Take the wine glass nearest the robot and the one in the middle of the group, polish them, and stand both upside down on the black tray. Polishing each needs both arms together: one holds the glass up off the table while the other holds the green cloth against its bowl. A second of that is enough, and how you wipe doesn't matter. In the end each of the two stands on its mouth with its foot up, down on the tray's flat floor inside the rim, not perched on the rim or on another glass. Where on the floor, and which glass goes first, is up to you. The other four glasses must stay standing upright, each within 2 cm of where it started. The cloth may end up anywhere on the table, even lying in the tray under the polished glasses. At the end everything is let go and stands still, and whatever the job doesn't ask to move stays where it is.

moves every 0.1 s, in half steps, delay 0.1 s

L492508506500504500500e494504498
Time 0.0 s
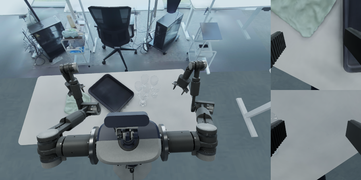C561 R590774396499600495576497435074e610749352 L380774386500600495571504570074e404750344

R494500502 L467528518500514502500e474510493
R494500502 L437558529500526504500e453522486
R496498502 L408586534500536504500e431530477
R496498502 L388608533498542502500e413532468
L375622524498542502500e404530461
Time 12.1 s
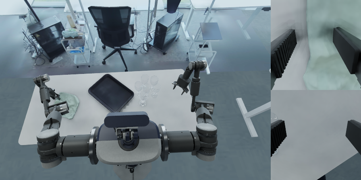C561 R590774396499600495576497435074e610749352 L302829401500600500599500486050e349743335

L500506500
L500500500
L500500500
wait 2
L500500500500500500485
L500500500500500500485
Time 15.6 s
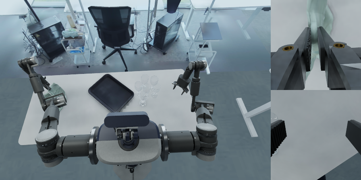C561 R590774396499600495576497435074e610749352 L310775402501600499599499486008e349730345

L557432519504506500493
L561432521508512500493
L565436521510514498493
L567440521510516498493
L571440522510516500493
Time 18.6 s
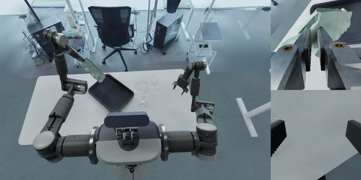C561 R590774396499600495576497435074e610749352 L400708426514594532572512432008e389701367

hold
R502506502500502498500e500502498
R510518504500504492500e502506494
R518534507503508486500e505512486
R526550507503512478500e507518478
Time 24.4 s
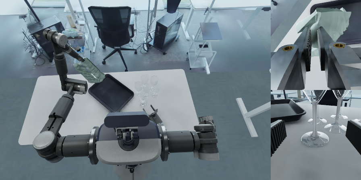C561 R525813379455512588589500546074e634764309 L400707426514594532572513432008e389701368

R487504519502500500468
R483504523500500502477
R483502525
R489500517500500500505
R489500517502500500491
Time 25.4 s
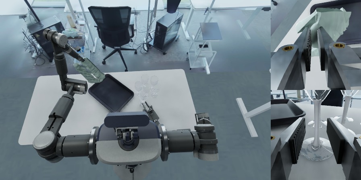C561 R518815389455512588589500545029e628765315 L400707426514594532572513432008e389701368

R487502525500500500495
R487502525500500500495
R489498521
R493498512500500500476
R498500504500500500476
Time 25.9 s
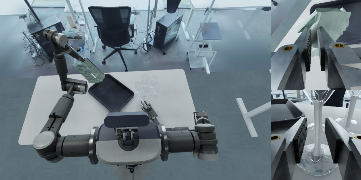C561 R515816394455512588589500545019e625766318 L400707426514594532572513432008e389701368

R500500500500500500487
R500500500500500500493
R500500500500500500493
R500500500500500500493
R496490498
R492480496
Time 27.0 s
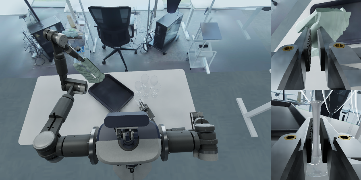C561 R507808391456505590587478544009e618768318 L400707426514594532572513432008e389701368

R426436498523500477493
R429432511525500477493
R429430517525498477493
R433430525525498477493
R436430531525500477493
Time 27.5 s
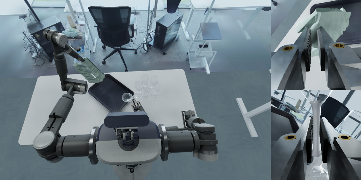C561 R490792392456495590578448535009e604770323 L400707426514594532572513432008e389701368

R438430535525500477493
R438430537525500477493
R440432543525500477493
R440432545525500477493
R444430547525500477493
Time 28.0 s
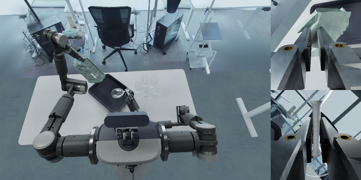C561 R474775402454485588563425520009e592767332 L400707426514594532572513432008e389701368

R444432547525500477493
R444432549525500475493
R444432549525500475493
R445432551525500477493
R445434551525500477493
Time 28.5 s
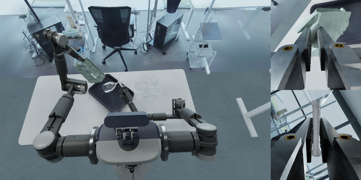C561 R460759415450477583542409501009e582759343 L400707426514594532572513432008e389701368

R447434551527500475493
R447434551527500475493
R447432553525500475493
R445432553525500475493
R450436550525500477493
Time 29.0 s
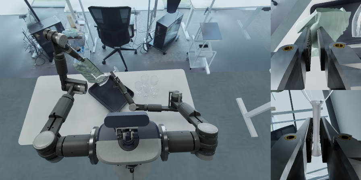C561 R446744428443472577519404479009e573747353 L400707426514594532572513432008e389701368

R452440544525500477493
R460448538527500475493
R466454532527500475493
R481472519515500485493
R494488506e500500500
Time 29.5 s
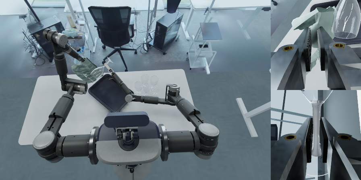C561 R436732439437468571498409458009e566736360 L400707426514594532572513432008e389701368

Re502510494
hold
hold
hold
hold
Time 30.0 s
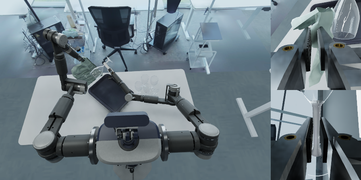C561 R435731439436468570497410457009e566736360 L400707426514594532572513432008e389702367

hold
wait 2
L514508493498502496493e500510498
L550524470493504488493e504526496
L581542444485508481493e508542494
L594550427481512481493e510550491
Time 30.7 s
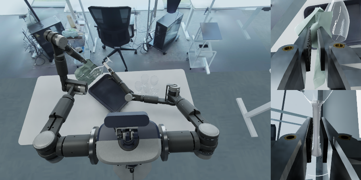C561 R435731439436468570497410457009e566736360 L407710422520594528572505431008e389704367

L582546426483512485493e510546491
L551532446488510491493e508534492
L519514479494504496493e504514496
L504504496
hold
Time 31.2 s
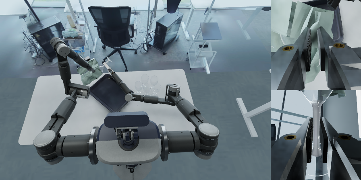C561 R435731439436468570497410457009e566736360 L420718410531594516567491426008e391712366

hold
hold
hold
hold
hold
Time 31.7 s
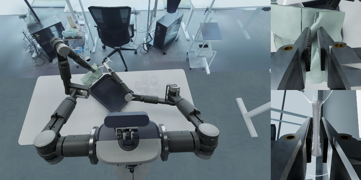C561 R435731439436468570497410457009e566736360 L420718409531594516567491426008e391712366

L496506510502500502493
L491514518504498504493
L487518519504498504493
L485518519504498504493e458506496
L485516521504498504493e456506496
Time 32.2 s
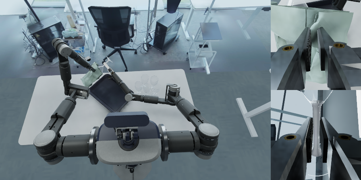C561 R435731439436468570497410457009e566736360 L420720413529594519567494426008e389713365

L479518521504498506493
L485516517504498504493
L500510500500500500493
L515504485496502498493
L521502479494502496493
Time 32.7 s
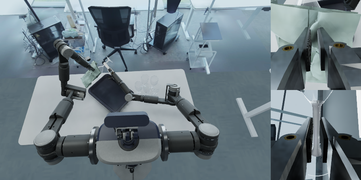C561 R435731439436468570497410457009e566736360 L417724416526594521568497427008e383715364

L521500479494502496493
L519500483496502496493
L479476513506500502493e470476503
L440454539513496511493e446450507
L415442550515490517493
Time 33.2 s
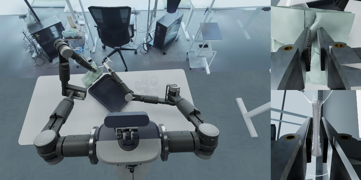C561 R435731439436468570497410457009e566736360 L418721414528594520567496426008e383713365

L421440550515490515493
L430444547513492513493
L434450541511494513493
L461472522508496508493
L488490505
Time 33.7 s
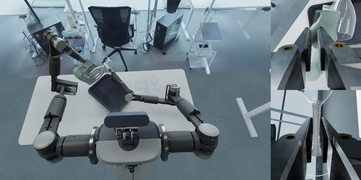C561 R435731439436468570497410457009e566736360 L401708426515593532572512431008e373700366

hold
hold
hold
hold
R500506496502500498493e500502498
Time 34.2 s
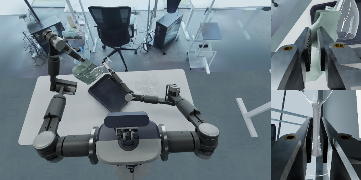C561 R435731439436468570497410457009e566736360 L400708426514593533572513432008e372699365

R498524490509502488493e502508494
R497550480515504477493e502518490
R495574470522506469493e505526484
R494590460528506461493e505532480
R494604450532504454493e509536476
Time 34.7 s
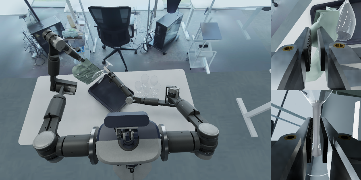C561 R435742434433471568479419445009e567740357 L400708426514593533572513432008e372699365

R495612438534504452493e509538474
R497618432538504452493e507538472
R494616426540500452493e507538470
R496612424538498454493e509538470
R498602424536498458493e509534470
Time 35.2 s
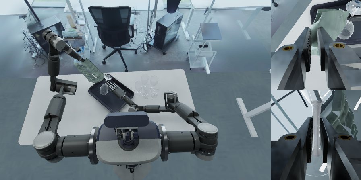C561 R433770417423480561449462423009e569749351 L400708426514593533572513432008e372699365

R498590428534496464493e507530472
R499574438527496471493e505524478
R500556454521498477493e505518484
R499532472513498487493e504510490
R501512488e502504496
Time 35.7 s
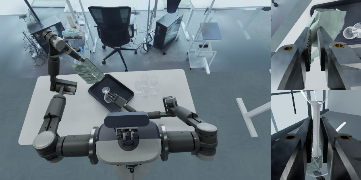C561 R432789401417487554445498416009e570755345 L400708426514593533572513432008e372699365

hold
hold
hold
hold
hold
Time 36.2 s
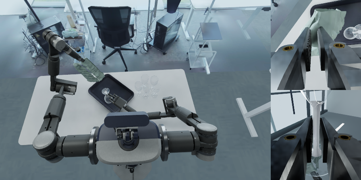C561 R432790400417488554446500416009e570756345 L400708426514593533572513432008e372699365

hold
hold
R500502500
R500504500
R502506500
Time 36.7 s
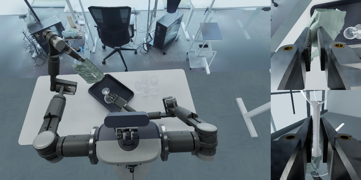C561 R432790400417488554445500416009e570756344 L400708426514593533572513432008e372699365

R500504500
R500506500
R500506500e501512488
R500504500e503514486
R502506502
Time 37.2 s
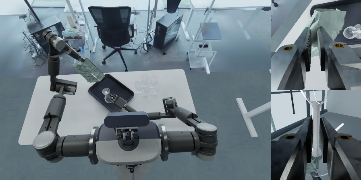C561 R432791400417488554446501416009e570757343 L400708426514593533572513432008e372699365

R500506502
R500506500
R500504500
R500504500
R500504500
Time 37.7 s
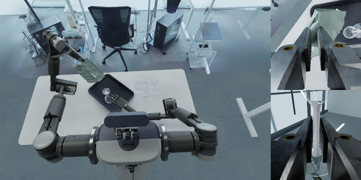C561 R433793401417488554445500416009e570758342 L400708426514593533572513432008e372699365

R500506500e501512486
R500500500
R500500500
hold
hold
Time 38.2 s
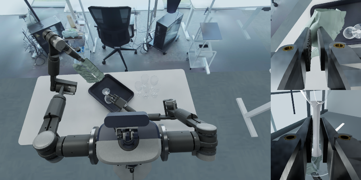C561 R432793401417487554445500416009e570759340 L400708426514593533572513432008e372699365

R500500500502498500539
R500500500502498500539
R500502500500500498533
R500500500500500500513
hold
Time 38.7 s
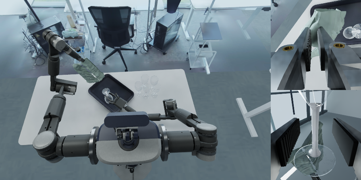C561 R432793400417487554446501416044e570759340 L400708426514593533572513432008e372699365

hold
hold
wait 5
R502500498496500502500e504502500
R510500493486500509500e512504499
R525500487471500519500e524506499
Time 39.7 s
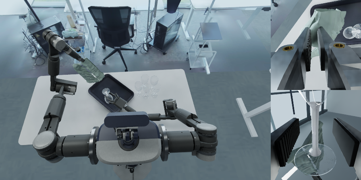C561 R432793400417487554446497416045e571759340 L400708426514593533572513432008e372699365

R537506480459502526500e538508500
R549510472446502533500e546510498
R558514465436502539500e556510497
R568520461430502541500e564510495
R574526454424504544500e570508493
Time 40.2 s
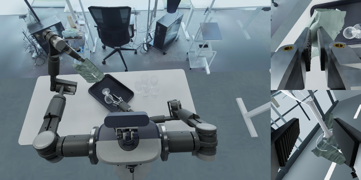C561 R444794394421490561454444431045e581761340 L400708426514593533572513432008e372699365

R583532448420506544500e573506492
R583536438418508544500e575504490
R585536436418510542500e573502488
R582538430420510538500e571500487
R578536428426512534500e567498487
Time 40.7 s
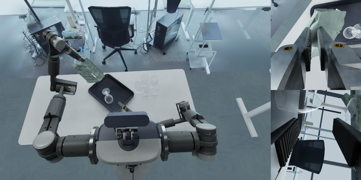C561 R464802379427507568487401497045e599762338 L400708426514593533572513432008e372699365

R572530427433514529500e559496487
R563526433441512523500e553494489
R553520443451510520500e545494490
R540516456463508514500e532496492
R523508473480506507500e518498495
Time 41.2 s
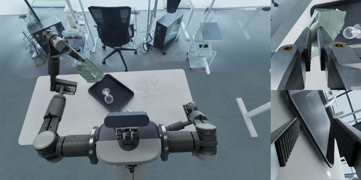C561 R480809362430527566513414550045e612761335 L400708426514593533572513432008e372699365

R511502489492502502500e506500498
R502500496
hold
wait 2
R502500502500502502500e500502498
R506500508498504506500e502502494
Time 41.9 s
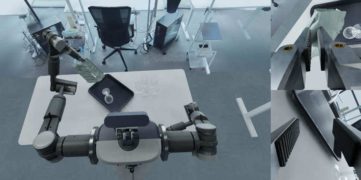C561 R482810360431530566516418555045e614761334 L400708426514593533572513432008e372699365

R511502519494508510500e508502492
R521504529489514513500e511504489
R528504537487518517500e515504485
R536506542485520521500e519506481
R544508546485522523500e521506479
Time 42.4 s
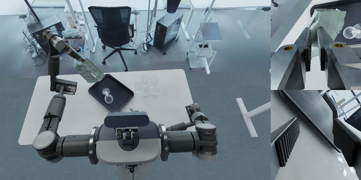C561 R487810366434527570533426559045e616762332 L400708426514593533572513432008e372699365

R550508550485524525500e521506477
R553508553485526529500e523506475
R559510553484526531500e525504473
R564510551484524531500e527504473
R568510551484524531500e527502473
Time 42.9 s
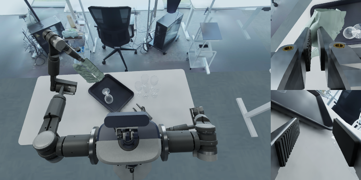C561 R500811380444522580564450558045e622763326 L400708426514593533572513432008e372699365

R570510549486524531500e525502473
R570508543489522529500e523502473
R568508539491520530500e523500473
R564508535493518528500e521500475
R561508531493516526500e521500477
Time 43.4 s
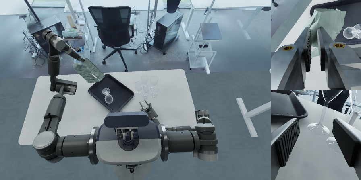C561 R516812392455516588585479548045e628763320 L400708426514593533572513432008e372699365

R555506527493514524500e519498481
R549504520495510520500e517498485
R539504516497508516500e515498487
R529504511498506510500e508500490
R516502507500504506500e504500494
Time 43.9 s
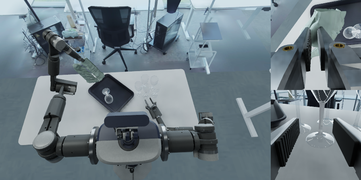C561 R528813398461512591592499539045e632763315 L400708426514593533572513432008e372699365

R508500502e502500496
hold
hold
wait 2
R496502510
R491504522
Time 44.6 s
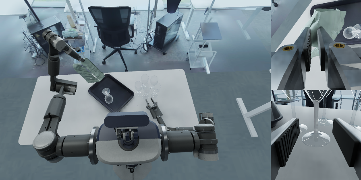C561 R530814398462512592592500538045e632763315 L400708426514593533572513432008e372699365

R489504527
R489502529
R493500518
R493500518500498500485e495494520
R491502524498498500485e491494524
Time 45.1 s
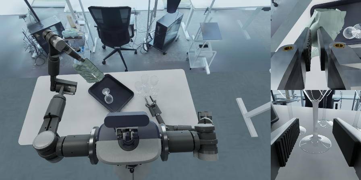C561 R528815404462512592593500538043e630763317 L400708426514593533572513432008e372699365

R487498529500500500490
R487500527
R489502527
R491502524
R491502524500500500496
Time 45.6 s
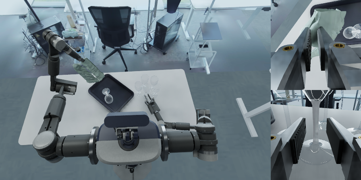C561 R525816410462512592592500538028e627763322 L400708426514593533572513432008e372699365

R489502525
R491500522
R496498510502500500475
R498498502500500500476
R500500500500500500487
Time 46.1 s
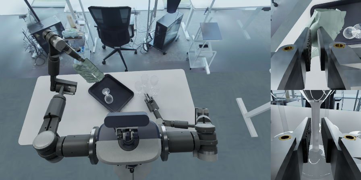C561 R523816415462512592592500538011e624763324 L400708426514593533572513432008e372699365

R500500502500500500493
R500500500500500500493
R500500500500500500493
R498492494
R496478490
R487468471511500489493
R482464459521500477493
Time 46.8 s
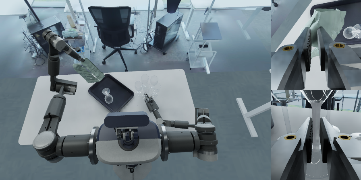C561 R523813414463512592592497538009e625763323 L400708426514593533572513432008e372699365

R473462441523498475493
R471456431523498475493
R457448428521498475493
R447442431521498475493e470516495
R433436447523498477493e456516506
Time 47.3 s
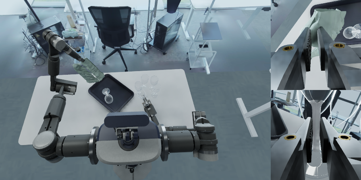C561 R516801398464501593587466534009e620767319 L400708426514593533572513432008e372699365

R420436464523496477493
R413436484523498477493
R410438496523498477493
R409438512523498477493
R411436522523498475493
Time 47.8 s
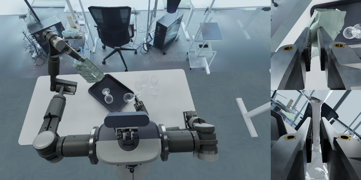C561 R495785392461490591575439525009e607770322 L400708426514593533572513432008e372699365

R416434532523498475493
R420434540523498477493
R424434548525498475493
R425432550525498475493
R429432555525500475493
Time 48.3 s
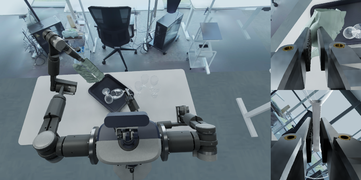C561 R475770401455481587556418511009e592767332 L400708426514593533572513432008e372699365

R431432557525500475493
R433432559525498475493
R435432561525498475493
R437432563525498475493
R439432563525498475493
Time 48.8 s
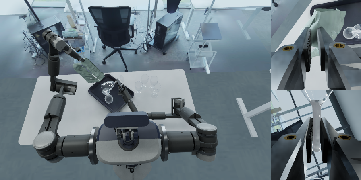C561 R457754416449473582534406491009e580757344 L400708426514593533572513432008e372699365

R439430563525500475493
R437432563525500475493
R441436559525498475493
R445438555525498473493
R454446548525500473493
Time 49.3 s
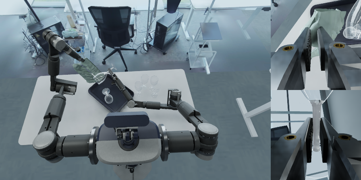C561 R441739432440470574511405470009e570744355 L400708426514593533572513432008e372699365

R460452540525500475493
R477472521515498487493
R494488506
hold
hold
